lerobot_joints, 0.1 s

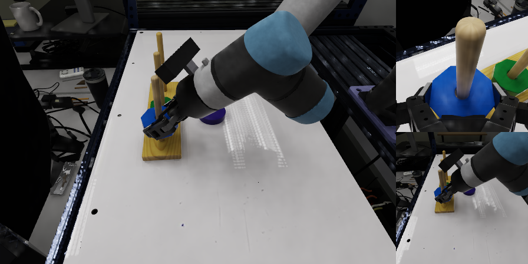R joints -174 -60 117 -187 -112 24, 639 110 81, 63 -31 -71, -44 -90 0, 68. Camera 579 467 411, -4 -69 -72, -100 6 0
{"j1.pos": -173.8, "j2.pos": -60.3, "j3.pos": 117.4, "j4.pos": -187.4, "j5.pos": -112.2, "j6.pos": 24.4, "grip.pos": 80}

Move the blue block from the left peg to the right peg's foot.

{"j1.pos": -178.2, "j2.pos": -71.3, "j3.pos": 119.5, "j4.pos": -182.3, "j5.pos": -100.2, "j6.pos": 10.6, "grip.pos": 33}
